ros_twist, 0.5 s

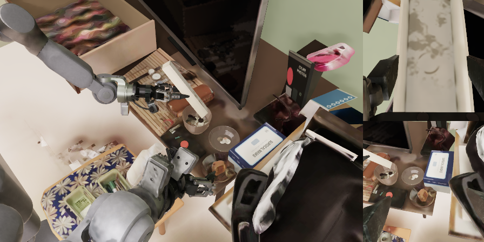R 425 -344 375, 79 20 -58, 25 -97 1, 88. L 685 -35 176, 72 -69 -4, 59 65 -48, 69. Camera 142 -593 1037, 41 44 -80, 73 -68 0

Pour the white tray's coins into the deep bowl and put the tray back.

right_twist: {linear: {x: 0.000, y: 0.000, z: 0.000}, angular: {x: 0.00, y: 0.00, z: 0.00}}
right_gripper: {position: 0.088}
left_twist: {linear: {x: -0.006, y: 0.012, z: 0.027}, angular: {x: -0.10, y: 0.34, z: 0.12}}
left_gripper: {position: 0.050}
